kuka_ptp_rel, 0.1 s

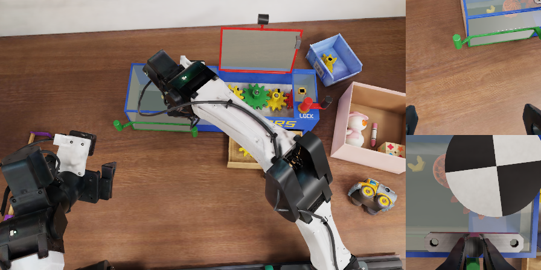R joints 41 129 118 -65 17 43, 409 37 136, 37 -6 -93, -8 -100 3, 15. L joints 14 47 45 -48 20 21, 247 250 215, 67 -18 -72, -25 -97 1, 85. Camera 28 23 885, 37 -1 -93, -5 -100 -1

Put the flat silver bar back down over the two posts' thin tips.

R: PTP_REL {A1 -0.60, A2 -1.71, A3 0.05, A4 -0.19, A5 -0.11, A6 -0.68}
R: GRIP(0.0)
L: GRIP(85.1)
